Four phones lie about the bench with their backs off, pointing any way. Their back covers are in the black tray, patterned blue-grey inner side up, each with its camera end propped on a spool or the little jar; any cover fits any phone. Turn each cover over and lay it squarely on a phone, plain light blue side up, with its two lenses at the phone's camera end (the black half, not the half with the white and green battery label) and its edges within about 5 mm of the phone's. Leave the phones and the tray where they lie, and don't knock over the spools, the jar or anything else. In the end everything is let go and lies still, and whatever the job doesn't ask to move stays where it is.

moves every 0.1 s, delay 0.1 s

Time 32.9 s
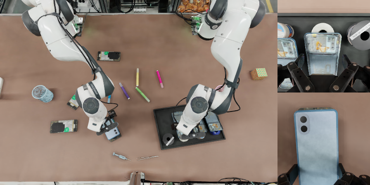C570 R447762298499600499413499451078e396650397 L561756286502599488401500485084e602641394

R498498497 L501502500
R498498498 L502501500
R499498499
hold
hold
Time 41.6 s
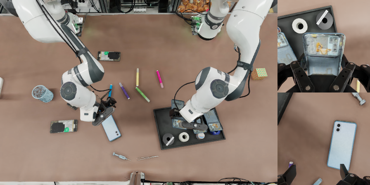C570 R455734306525597500425520436085e385628405 L549726294479597490403480510077e611623404

R508473528495492480500 L481473547494518518490
R509473528494492480500 L482475547493518517490
R508474527494492480500 L483476545492517517490
R508474526493493480500 L484478545491516516490
R509474525493493480500 L484479544490515516490
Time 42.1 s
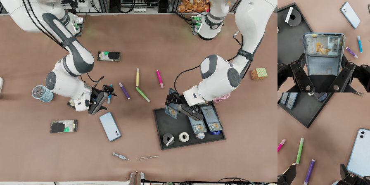C570 R460724317552586501442536427085e374617411 L539715307452588493417458536077e620615410

R509474524492494481500 L484481543489515516490
R510474523492494481500 L484482543488514515490
R511473522491495480500 L484484542487513515490
R512473521491495480500 L484486541487512515490
R513473520491496480500 L484488540487511514490
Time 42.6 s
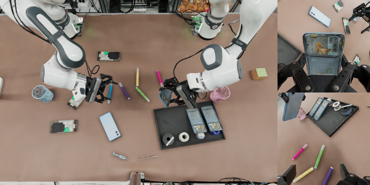C570 R466715331575566502464543417085e364612416 L527704321428569497444445562077e629610416

R514473519491497480500 L484490539487510514490
R516472519491497480500 L481491538486509514490
R517472519491496479500 L479493537486509515490
R520471518491496478500 L476495535486509516490
R522470516491496476500 L475496534486508517490
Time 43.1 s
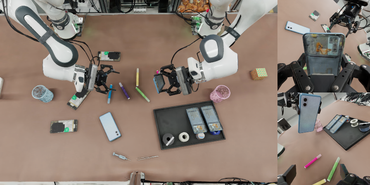C570 R472709342589546501480540410085e357610418 L517694334414552499468449580077e636609418

R525470514491497475500 L473496532486507519490
R526469512491498474500 L471496532486507519490
R529470509491499473500 L468496532486506520490
R529470506492499473500 L468497530487505519490
R523474498494500479500 L476501524492503514490
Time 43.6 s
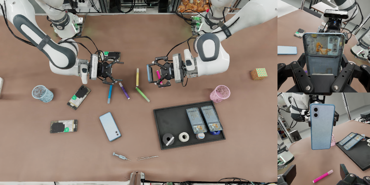C570 R481703354597522502494531405085e351613415 L505688344404530502490463592077e646618410

R521476493497501482500 L478505521494502511490
R520478489498502485500 L478507519495501508490
R521478488499502486500 L476508519496501506490
R519479486499502489500 L478508516497500504490
R519481483500502491500 L479509513
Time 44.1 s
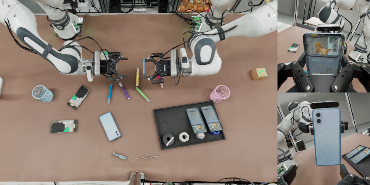C570 R487700359600507502500527404085e348619409 L498685348401514504500473596077e653631401

R518482481500502493500 L482510510
R517483480500502494500 L483510509502499498490
R516485480500502495500 L484511509502499497490
R513487479501503495500 L487512509502499497490
R511488479501503495500 L489513509503498497490
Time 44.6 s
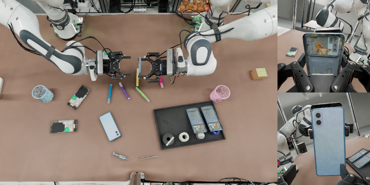C570 R491699360600504503502526404085e348621407 L494684349401511504501475597077e651635398

R509489478501503496500 L491514509503498497490
R508490478500503496500 L492514509503499497490
R508490478500503496500 L493514509502499497490
R508491478500503496500 L493514509502499497490
R508491478501503496500 L492514509502499496490
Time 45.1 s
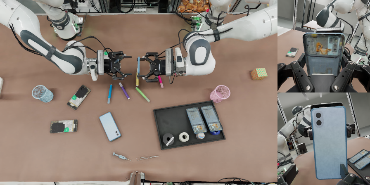C570 R492698360600503503502526403085e349622407 L493684349401510503501475597077e650635398

R509491478501503496500 L492514509502499496490
R508492481501502497500 L492513509502500497490
R506495486 L494511507
R504497490 L495510505
R503497492 L496510505
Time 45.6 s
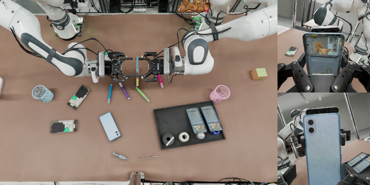C570 R494696356600500502501527404085e349624405 L491685350401512504500474597077e649635397

R503497493 L495510505
R503497493 L495510505
R503498494 L495510505
R503499496 L495510505
R503500496 L495511505502499498490
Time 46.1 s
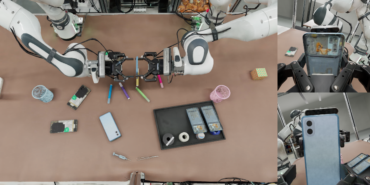C570 R494696355600500501501526404085e350624405 L491685350401512504500474597077e649636397

R502500496 L496509505
R501499496 L497506503
R501499497 L499503501
R500499497
R501499498 L501499499
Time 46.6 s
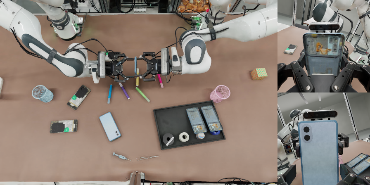C570 R495696355600500501501526404085e350624404 L489688352401513503499473596077e647636397

R501499498
R501500499
R500500500
hold
hold
hold
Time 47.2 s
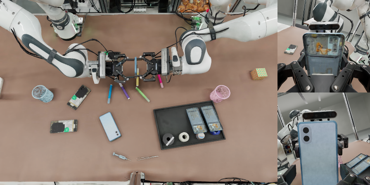C570 R495696354600500501501526404085e350625404 L489688351401513503499473596077e647636396

hold
R500500500
R501500500500501500500
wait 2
R502500499
R502500499
R502500499
R502500499499502500500
R502500498
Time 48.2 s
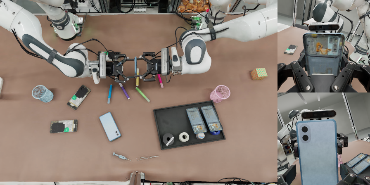C570 R495696354600500500500528404085e350625404 L489688351401513503499473596077e647636396

hold
hold
hold
hold
hold
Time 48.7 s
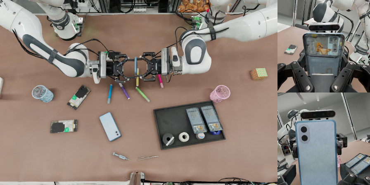C570 R496696354600500499499527404085e351625404 L489688351401513503499473596077e647636397

hold
hold
R500499501
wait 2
R501500501
hold
R502500501
R502500501
R502500501
R503500500
R503500500
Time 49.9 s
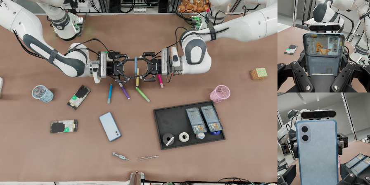C570 R496696354600500499499526404085e351625404 L489688351401513503499473596077e647636397

R504500499
R504500499
R504500498
R504500498
R502500498500500500466
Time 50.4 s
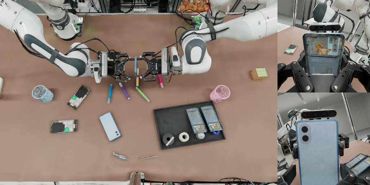C570 R497696354600501499499526404085e352625404 L490688351401513503499473596077e647636397

R499500498500500500466
R498500497500500500467
R499500499500500500474
R499500499500500500474
R499500499500500500474
R499500499
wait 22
L500500499500500500514
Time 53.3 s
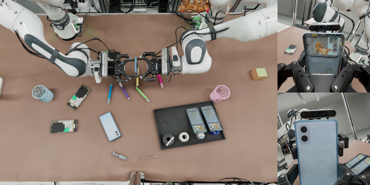C570 R498696354600501499499526404077e352625404 L490688351401513503499473596077e648636397

L501500500500500500507
L501500500500500500507
L501500500500500500505
R501499503 L510500500
R501499503 L520501500
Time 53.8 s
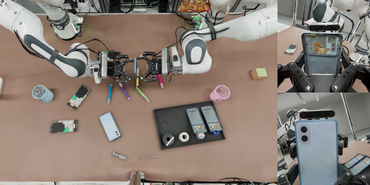C570 R497696353600501498498526403077e352625404 L490688351401513503499473596084e648636397

R492500503 L532504497504499495500
R483500505499499501490 L541508495508498489500
R472503505494498507490 L545513493512497483500
R462507507490497513490 L545517492513497478500
R457509508486496519490 L543522492513496475500
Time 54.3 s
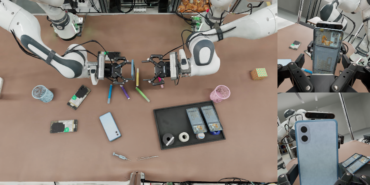C570 R492697350600502497496524403077e350624405 L500688346401517499493464593084e652632401

R455512510484495523490 L543526490513495474500
R456516512484494526490 L543528488513494473500
R456519511485494527490 L544528486513493474500
R457521510485494528490 L545527484513492474500
R456523508485494527490 L545526483513491474500
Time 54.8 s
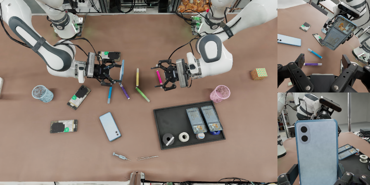C570 R478700348598521498497506400077e349613416 L512694340407537497478452585084e647616412

R455524506485494527490 L544526482512490475500
R454524504486493526490 L541523481512489475500
R453524502486493526490 L539520479511488476500
R454524501487492526490 L538516476511488477500
R454524501487491526490 L538513474510487478500
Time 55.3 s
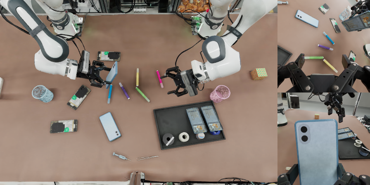C570 R462707347588547500507486401077e356604428 L528705333420560495455446571084e637607420

R455523500488491525490 L538512473509486479500
R456523500488491525490 L538512473508485479500
R458523499488490525490 L538511474508485480500
R459523500488489525490 L537511474507484480500
R460522499489489524490 L537510474507484480500
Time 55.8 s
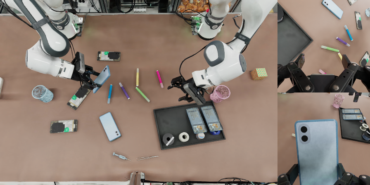C570 R444716345570571501527475407077e360601433 L542715324439579492430452552084e629606421

R460522499490488524490 L537510474506483480500
R459522498490488523490 L537510473506483481500
R460522498491487523490 L537510472505482481500
R460523498491487523490 L536512472504482481500
R462523498492487523490 L535514470503482482500
